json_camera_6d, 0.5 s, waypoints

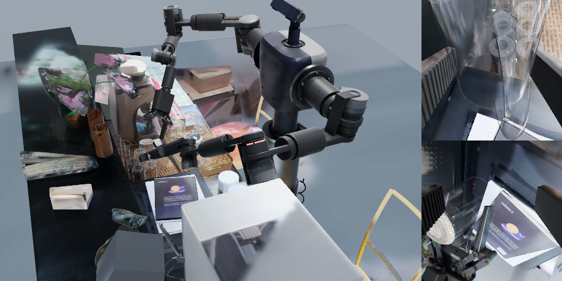R -236 -16 1961, -24 97 -6, 67 21 71, 73. L -253 68 1904, -52 18 83, 81 -20 55, 60. Camera 1382, 0 -83 -56
{"right": {"position": [-0.236, -0.016, 1.961], "rotation": [-0.704, -0.128, 0.698, 0.669, 0.209, 0.713], "gripper": 0.073}, "left": {"position": [-0.253, 0.068, 1.904], "rotation": [-0.270, -0.962, 0.044, 0.810, -0.203, 0.551], "gripper": 0.060}}

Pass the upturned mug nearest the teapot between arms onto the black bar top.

{"right": {"position": [-0.236, -0.016, 1.962], "rotation": [-0.704, -0.130, 0.699, 0.669, 0.210, 0.713], "gripper": 0.075}, "left": {"position": [-0.261, 0.072, 1.898], "rotation": [-0.306, -0.952, 0.020, 0.779, -0.238, 0.580], "gripper": 0.041}}
